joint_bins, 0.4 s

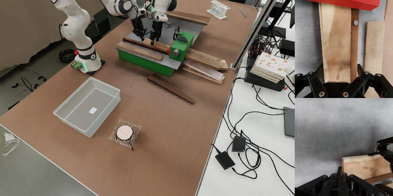R joints 19 -10 38 -157 -27 157 -9, 265 -183 129, 34 -1 -94, 94 3 34, 0. L joints -55 45 -9 -81 -6 143 -56, 374 -192 126, 2 -34 -94, 2 -94 34, 88. Camera 862 -1145 868, -30 52 -80, 87 49 -1

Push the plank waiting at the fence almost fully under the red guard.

120 135 127 135 112 129 134 1 128 133 129 137 128 124 129 255
